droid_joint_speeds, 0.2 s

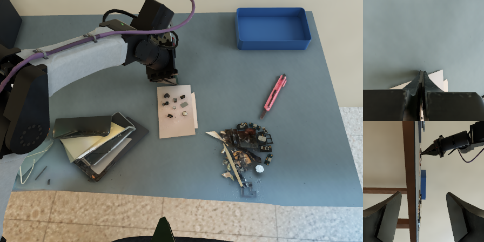R joints 103 155 80 75 82 -91, 70 72 15, 93 36 0, -1 2 100, 68. L joints -34 140 112 -31 5 -36, 446 50 17, 38 -37 -85, -8 -93 37, 0. Camera -17 21 674, 46 2 -89, 0 -100 -2

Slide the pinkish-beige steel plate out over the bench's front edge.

[0.00, 0.00, 0.00, 0.00, 0.00, 0.00, 0.22, -0.08, -0.19, -0.34, 0.15, -0.06, -0.08, 1.00]
